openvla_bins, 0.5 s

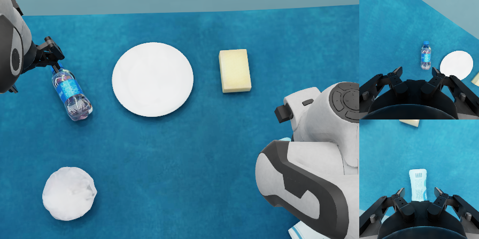R 249 82 916, 1 33 94, 94 -32 10, 85. L -298 -86 883, -1 31 95, 87 -47 16, 85. Camera 995, 0 -32 -95

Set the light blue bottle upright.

131 140 133 129 126 124 254 128 128 128 128 128 128 254
